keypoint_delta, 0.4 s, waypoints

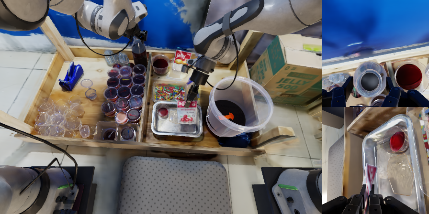R 129 706 364, -36 65 -67, 11 74 66, 9. L -125 631 714, 10 93 36, 97 0 -26, 61. Camera 830, 0 90 45, 100 0 0

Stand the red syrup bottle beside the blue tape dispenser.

R502534490502495497497483484 L501500501443500516555499485
